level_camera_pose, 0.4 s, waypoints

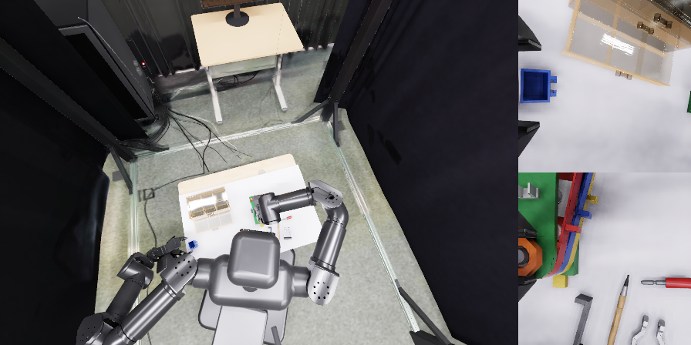R 34 1169 218, -8 100 -2, 25 0 -97, 35. L -368 1205 63, 54 80 28, 46 0 -89, 71. Camera 1294, 2 92 38, 100 -2 0
R508792305492600498525500403035 L408801266554580528546500411071

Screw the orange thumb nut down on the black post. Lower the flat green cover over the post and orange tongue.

R508792305491600500494499400000 L408801266553580529546501411071
